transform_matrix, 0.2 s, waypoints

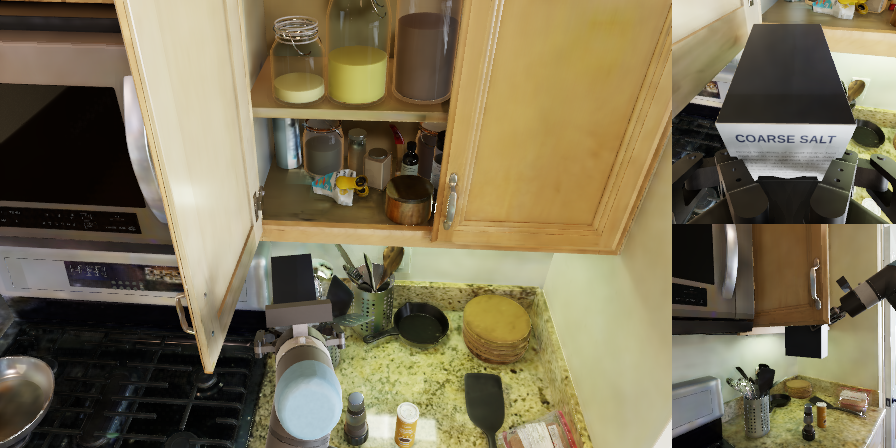R 481 109 497, 84 19 -51, 22 -98 0, 61. Camera -117 -5 1166, 80 7 -60, 8 -100 0
matrix: 0.495 0.216 0.842 0.481 0.105 -0.976 0.189 0.109 0.862 -0.005 -0.506 0.497; gripper: 0.061

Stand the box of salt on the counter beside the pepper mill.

matrix: 0.520 0.207 0.829 0.468 0.111 -0.978 0.175 0.112 0.847 0.001 -0.531 0.480; gripper: 0.021
